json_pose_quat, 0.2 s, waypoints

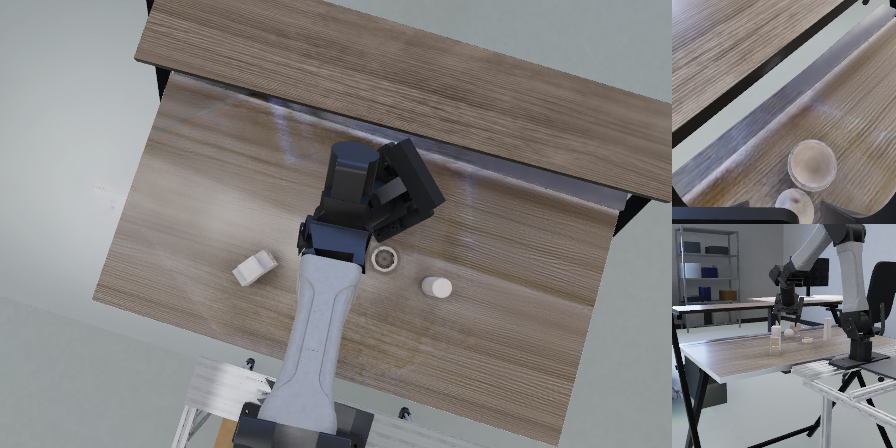R 414 -24 65, 56 -45 -70, -68 -73 -8, 64. Camera 276 18 848, 9 3 -100, 29 -96 0
{"arm": {"position": [0.414, -0.024, 0.065], "rotation": [0.110, 0.851, -0.353, 0.372], "gripper": 0.064}}

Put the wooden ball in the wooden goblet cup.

{"arm": {"position": [0.409, -0.025, 0.040], "rotation": [0.130, 0.861, -0.350, 0.345]}}
